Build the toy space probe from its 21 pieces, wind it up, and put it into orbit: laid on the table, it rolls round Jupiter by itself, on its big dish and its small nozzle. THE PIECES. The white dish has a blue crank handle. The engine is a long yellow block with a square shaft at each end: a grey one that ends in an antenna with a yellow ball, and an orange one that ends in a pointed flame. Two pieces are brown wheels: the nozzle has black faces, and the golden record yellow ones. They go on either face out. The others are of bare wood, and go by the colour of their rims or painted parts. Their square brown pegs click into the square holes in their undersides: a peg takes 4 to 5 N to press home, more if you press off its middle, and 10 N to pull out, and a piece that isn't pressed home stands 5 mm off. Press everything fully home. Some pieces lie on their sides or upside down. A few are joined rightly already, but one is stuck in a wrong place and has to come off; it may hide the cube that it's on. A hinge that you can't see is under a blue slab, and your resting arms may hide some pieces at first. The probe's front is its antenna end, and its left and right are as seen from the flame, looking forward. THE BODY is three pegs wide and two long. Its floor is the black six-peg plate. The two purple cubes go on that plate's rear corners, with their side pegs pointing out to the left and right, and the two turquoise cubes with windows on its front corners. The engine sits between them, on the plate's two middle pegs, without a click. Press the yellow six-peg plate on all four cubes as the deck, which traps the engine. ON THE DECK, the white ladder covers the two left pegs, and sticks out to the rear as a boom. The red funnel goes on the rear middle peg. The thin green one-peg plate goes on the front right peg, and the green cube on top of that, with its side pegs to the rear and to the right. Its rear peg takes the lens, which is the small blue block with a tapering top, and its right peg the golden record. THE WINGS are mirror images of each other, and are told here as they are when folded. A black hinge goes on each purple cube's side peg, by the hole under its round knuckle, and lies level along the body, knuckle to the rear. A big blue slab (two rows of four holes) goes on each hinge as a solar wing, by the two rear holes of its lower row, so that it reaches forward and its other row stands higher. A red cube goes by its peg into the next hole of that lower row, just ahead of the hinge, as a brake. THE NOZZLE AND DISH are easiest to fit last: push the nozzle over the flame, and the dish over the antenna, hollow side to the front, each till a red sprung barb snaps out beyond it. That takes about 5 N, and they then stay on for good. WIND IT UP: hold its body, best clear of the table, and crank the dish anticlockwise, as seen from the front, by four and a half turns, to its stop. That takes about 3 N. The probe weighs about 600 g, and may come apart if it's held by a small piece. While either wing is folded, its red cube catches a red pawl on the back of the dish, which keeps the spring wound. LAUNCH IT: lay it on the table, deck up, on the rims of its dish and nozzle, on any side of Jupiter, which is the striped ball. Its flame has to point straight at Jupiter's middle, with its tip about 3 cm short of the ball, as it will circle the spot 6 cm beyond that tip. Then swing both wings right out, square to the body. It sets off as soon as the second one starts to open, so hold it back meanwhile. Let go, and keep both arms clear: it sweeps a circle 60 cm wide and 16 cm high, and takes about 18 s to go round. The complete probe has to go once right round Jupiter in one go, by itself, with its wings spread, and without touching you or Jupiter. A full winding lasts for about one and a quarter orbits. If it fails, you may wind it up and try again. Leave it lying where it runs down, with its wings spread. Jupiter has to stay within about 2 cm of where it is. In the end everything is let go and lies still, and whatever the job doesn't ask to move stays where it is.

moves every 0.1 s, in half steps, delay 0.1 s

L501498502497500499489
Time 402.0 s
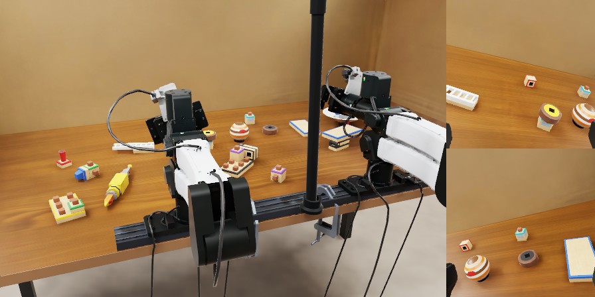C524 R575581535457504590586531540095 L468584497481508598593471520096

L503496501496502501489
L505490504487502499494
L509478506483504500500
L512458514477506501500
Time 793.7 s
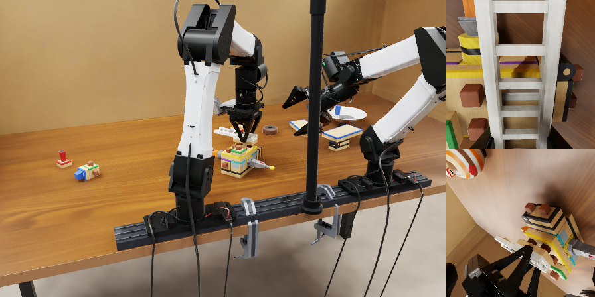C524 R549597523423561520527559424095 L517608513501600499554500584031

L494508495498500504490
L499506498500500500490
L501504502
L499504498
L499504498
L499504498
L499504498
L499504498
L499504498
L499504498
L499504498
L499504498
L499504498
L499504498
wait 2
L500504500500500500490
L500506500
L497518492498500501490
L495530486492500503490
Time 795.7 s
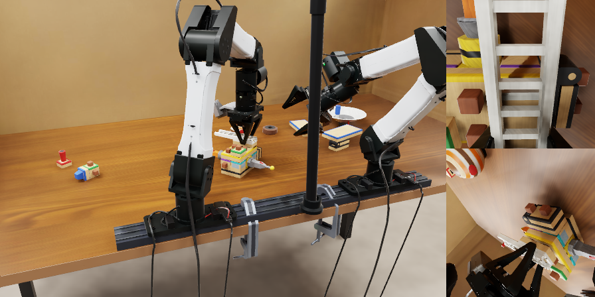C524 R549597523423561520527559424096 L517610513501600498554501584031

L493538478489500505490
L488544472483500507490
L486552466478500507490
L486560461477500509490
L485558464477500509490
L485554464478500507490
L486552466480500509490
L485552464480500509490
L489536476486500505490
L494520485492500503490
L498506494497500499490
L500496500502500499490
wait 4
L499498498500500500514
L499498498500500500507
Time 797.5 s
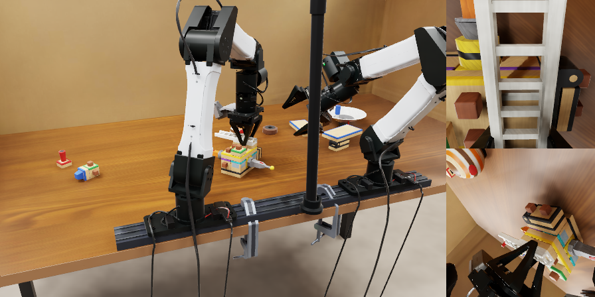C524 R549597523423561520527559424096 L517610513501600499554501584031

L499498498500500500506
L501490502
L501486504
L501486504
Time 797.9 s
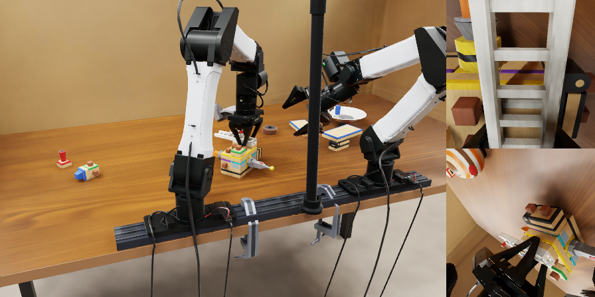C524 R549597523423561520527559424096 L517612512500600497554503584039

L501486504
L501486504
L501486504
L501486504
L501486504
L501486504
L501486504
L501486504
L501488504
L502490503
L501496502
hold
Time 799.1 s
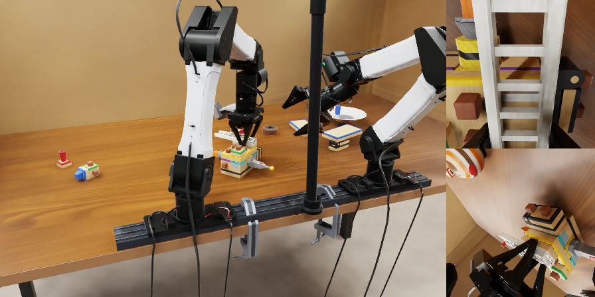C524 R549597523423561520527559424096 L517611512500600498554501584039

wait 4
L501494502
L501492502
L502480503
L501470504
L499452513505500497500
L498442518507500496500
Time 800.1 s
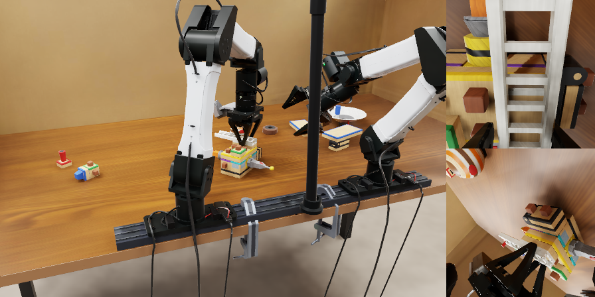C524 R549597523423561520527559424096 L516609512500600497554503584039

L484438533509500496500
L470440545511502495500
L448452555512502497514
L436460558512504497514
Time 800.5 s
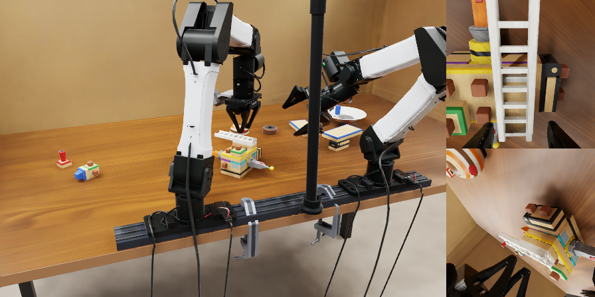C524 R549597523423561520527559424096 L514600516502600501554498584042

L441470552511506498507
L437478550509506499500
L431486547508508502500
L423490550507508503500
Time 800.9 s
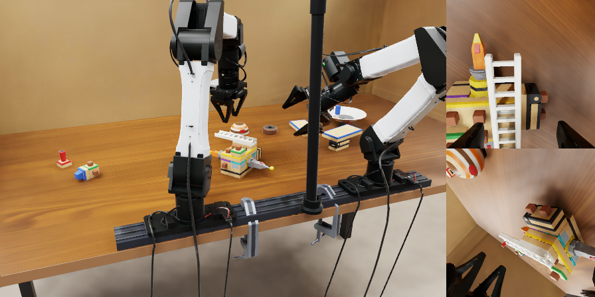C524 R549597523423561520527559424096 L504595523503600508554492584052

L419496548507508503500
L416502547505508504500
L414510541502508503500
L412512541503508505500
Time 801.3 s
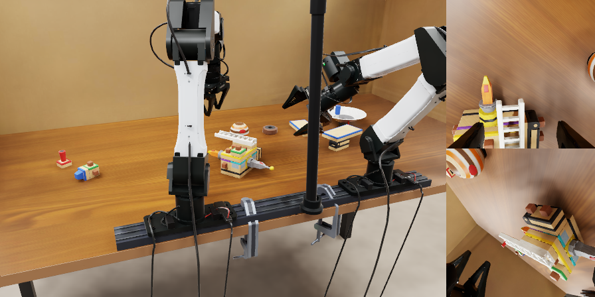C524 R549597523423561520527559424096 L493592529503599513555488583052

L412512538503508505500
L411512536503508505500
L438512530501508504500
L435514525501508504500
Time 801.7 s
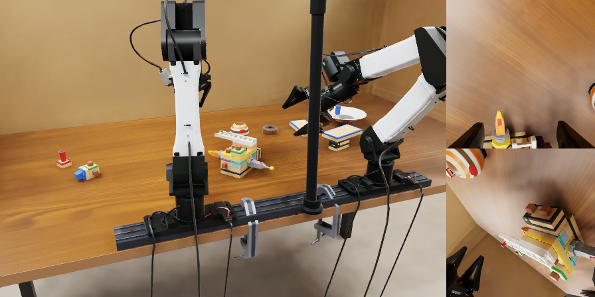C524 R549597523423561520527559424096 L477592533500599515556487582052

L428514525502508506500
L408514524502506506500
L431514520501504504500
L432516517502506506500
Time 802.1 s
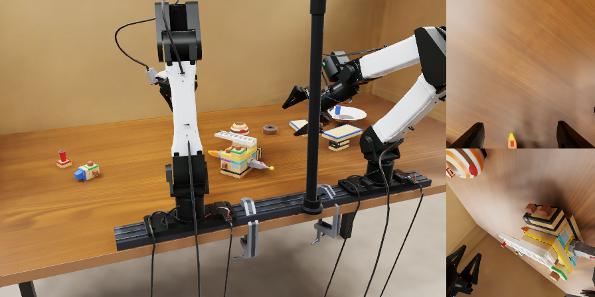C524 R549597523423561520527559424096 L466592535499599517558487581052

L425516517502506506500
L406518515502506506500
L429518512499504506500
L431518508499506506500
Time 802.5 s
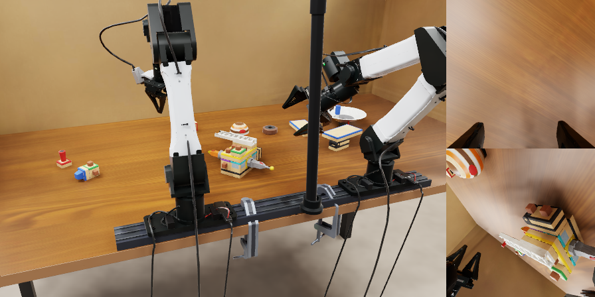C524 R549597523423561520527559424096 L455592536496598519559487580052

L422516507500506507500
L404518505501506509500
L426518505499504506500
L428518501499506506500
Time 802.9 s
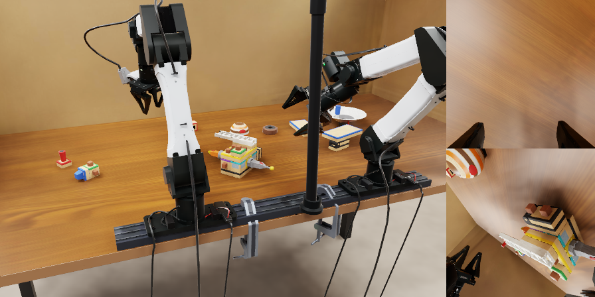C524 R549597523423561520527559424096 L446593536494598521560487579052

L421518498497506507500
L405520495498504508500
L426520497499504506500
L428522493497504507500
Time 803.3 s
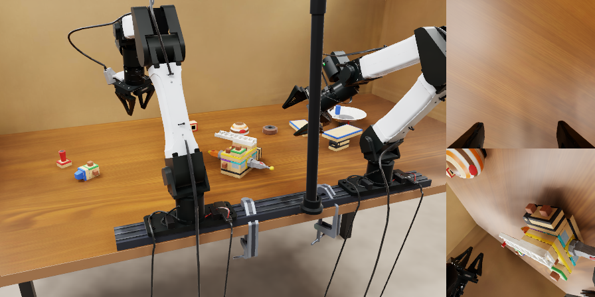C524 R549597523423561520527559424096 L435593534491597521561488578052

L423522490497506507500
L405522485497504507500
L426522487497504507500
L429522485497504507500
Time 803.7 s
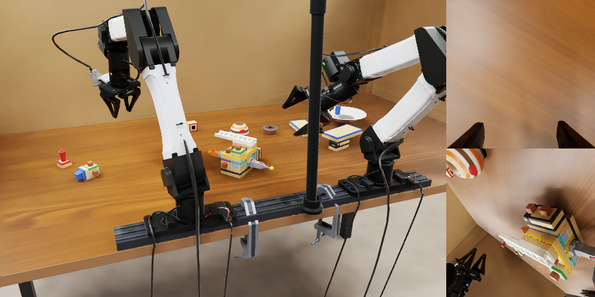C524 R549597523423561520527559424096 L423594531488597521562490578052

L426524480496506505500
L410528471495504506500
L428528479496502505500
L432528478496504505500
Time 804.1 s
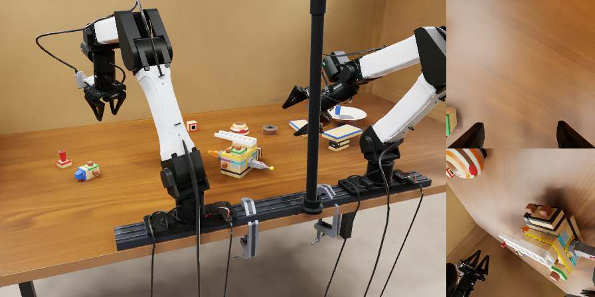C524 R549597523423561520527559424096 L412595527486597521562492578052

L429528473495506506500
L415534464493506504500
L430532472495504503500
L435532472495504503500
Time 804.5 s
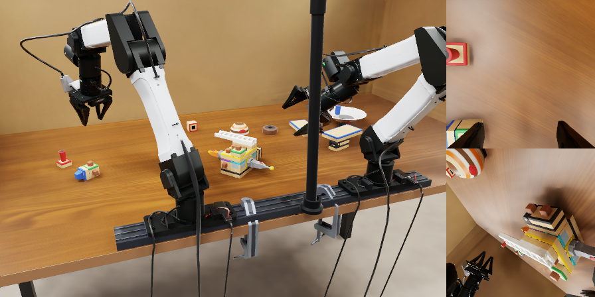C524 R549597523423561520527559424096 L403598521484597520563495577052

L439532471495504503500
L438534469494504502500
L444534471494502502500
L451532478494504502500
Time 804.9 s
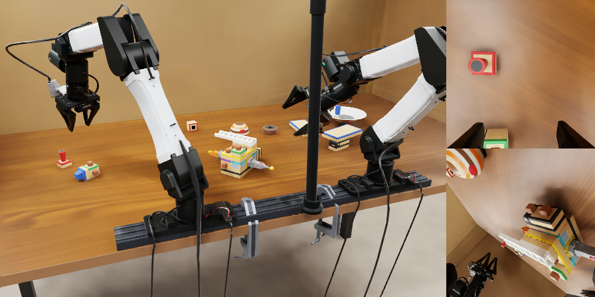C524 R549597523423561520527559424096 L395600516482597519564497577052

L459528482
L462528483
L463526484
L467526486
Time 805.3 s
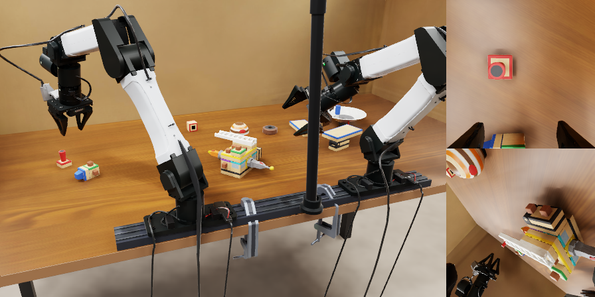C524 R549597523423561520527559424096 L391601513482597518565498576052

L470528489
L470528489496500501500
L471530486
L472530487
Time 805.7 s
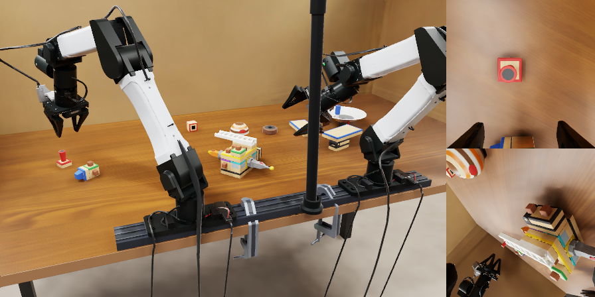C524 R549597523423561520527559424096 L389602512481597517566499575052

L476526490
L478524493
L481524496
L481524496
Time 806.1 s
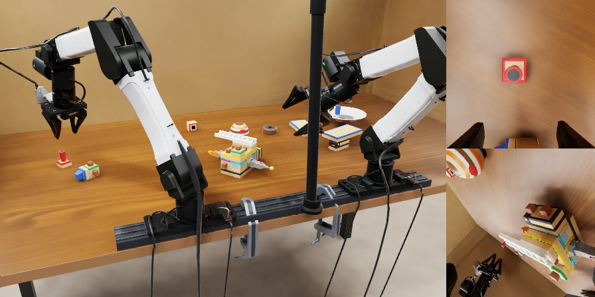C524 R549597523423561520527559424096 L388603511481597517566500575052

L482524495
L482522495
L482522495
L482524495
L482522495
L482524495
L482524495
L482524495
L482522495
L482526495
L481528496
L479536497
L479544497
L477554499495500496500
L479562497497500495500
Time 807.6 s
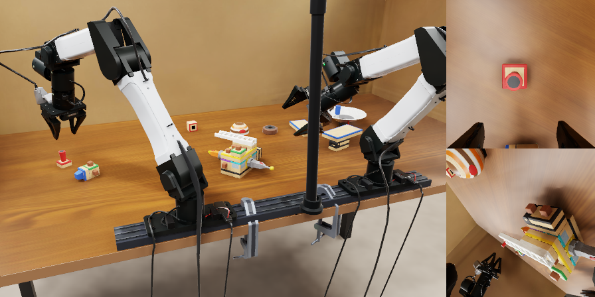C524 R549597523423561520527559424096 L387604512480596518566500575052

L479570497497500495500
L481568496497500495500
L489566491493500493500
L494568487492500491500
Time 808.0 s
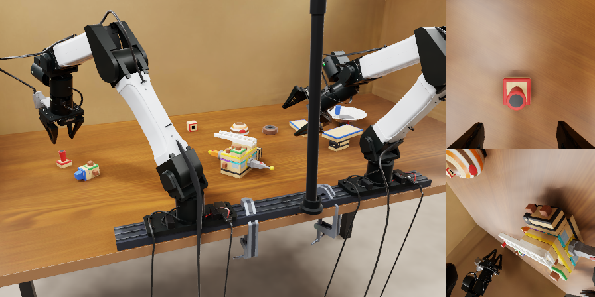C524 R549597523423561520527559424096 L384608513479596519566500575052

L495564489493500493500
L493562490493500493500
L495560489493500493500
L495560489494498492500
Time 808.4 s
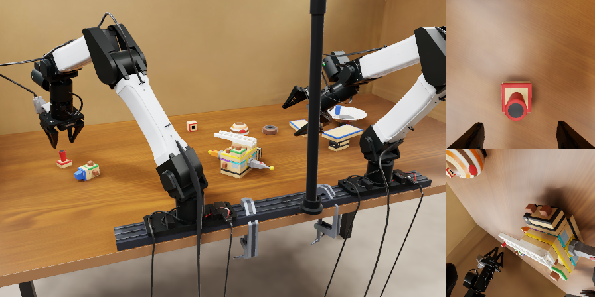C524 R549597523423561520527559424096 L384612514479596518567500575052

L495558489496498493500
L495556486494498492500
L497556485493498493500
L497554485493498493500
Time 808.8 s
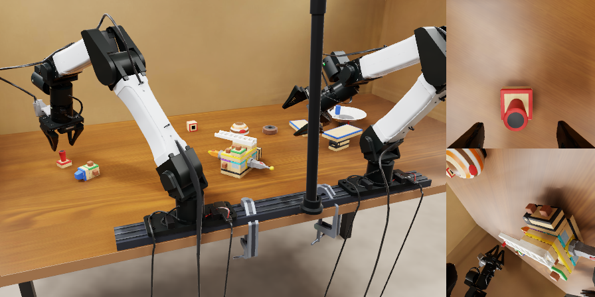C524 R549597523423561520527559424096 L383614515479596519567500574052

L497548485493498493500
L500546486494498492500
L498546487494498492500
L498544487494498492500
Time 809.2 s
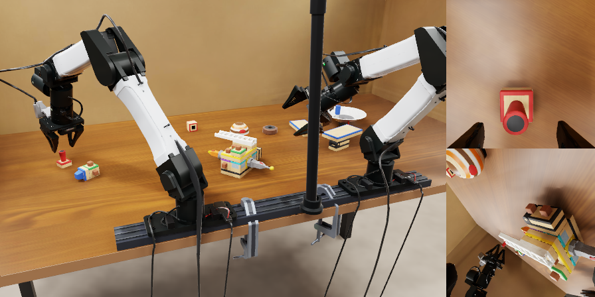C524 R549597523423561520527559424096 L383615515479596519567500574052

L497544485493498493500
L497542485493498493500
L497540485496498493500
L498540487496498493500
L498540487496498493500
L497540485494498495500
L497540485493498493500
L497540485494498492500
L498540487496498493500
L497538485496498493500
L497538485494498495500
L497540485494498495500
L500500500500500500500
hold
hold
L497502495
L497502495
L498502497
L498502497
L498502497
L498502497
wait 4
L499500498
L501496497
L501490494
L504484492
L507472488497500499500
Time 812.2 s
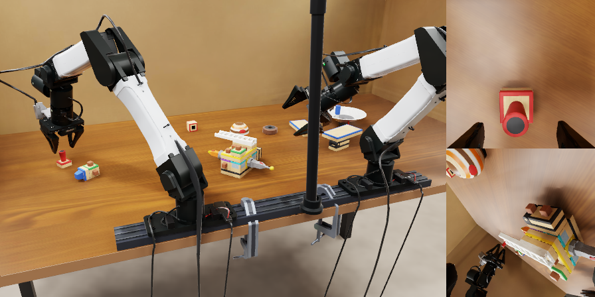C524 R549597523423561520527559424096 L383616514480596518567500574052

L509460484497500499500
L503452486500500500500
L496446491502498503500
L489452495
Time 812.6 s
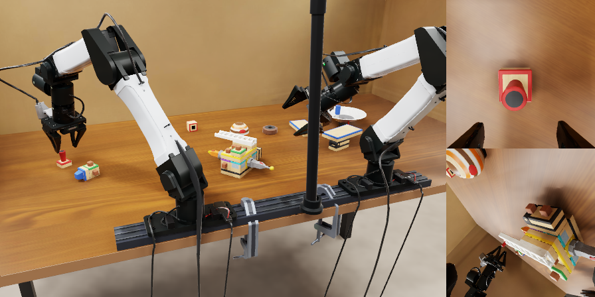C524 R549597523423561520527559424096 L386614512484598515567500574052

L486460497503498505500
L486474500
L483484504503500505500
L483496504
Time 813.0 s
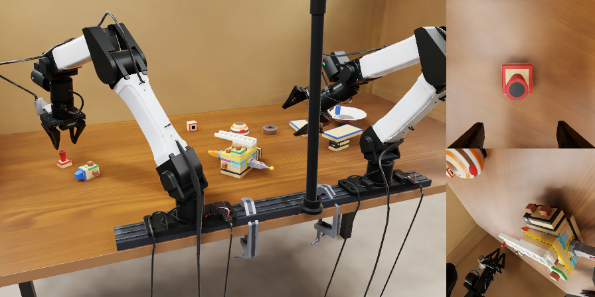C524 R549597523423561520527559424096 L386611511484598515567500575052

L483500504
L483502504
L485508503
L487514502
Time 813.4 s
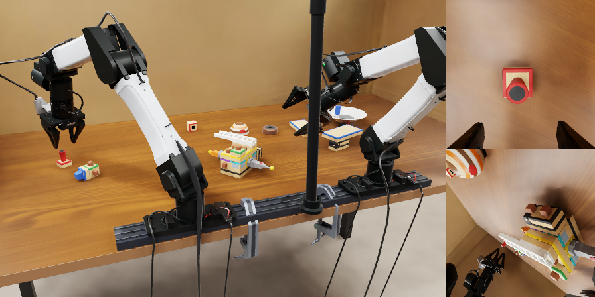C524 R549597523423561520527559424096 L386611512482597516567500574052

L488516501
L490520500
L492526498
L493526497
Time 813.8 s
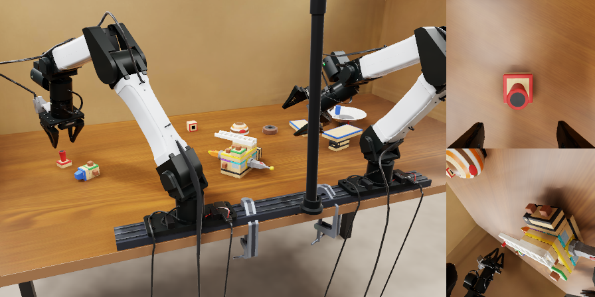C524 R549597523423561520527559424096 L385610512481597517567500574052

L495528496
L497528495
L497528495
L497528495
L497528495
L497528495
L497528495
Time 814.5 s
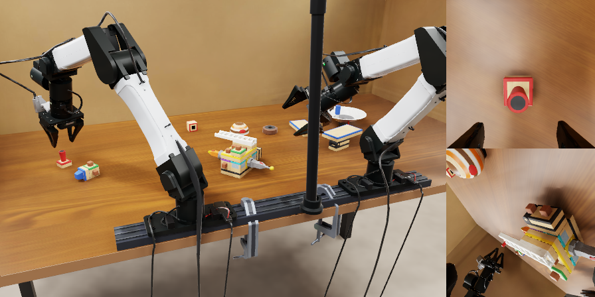C524 R549597523423561520527559424096 L384610513480596518567500574052

L497526495
L498518497
L499508498
hold
